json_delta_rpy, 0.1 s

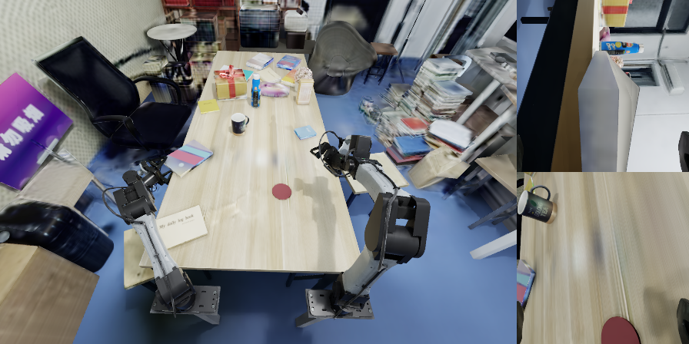R 486 -223 183, 70 45 -56, -11 -71 -70, 98. L 568 477 9, 87 -50 0, 1 2 100, 98. Camera -113 34 802, 64 -1 -77, 2 -100 3

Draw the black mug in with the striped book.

{"left": {"position": {"x": 0.0, "y": 0.4, "z": -0.2}}}
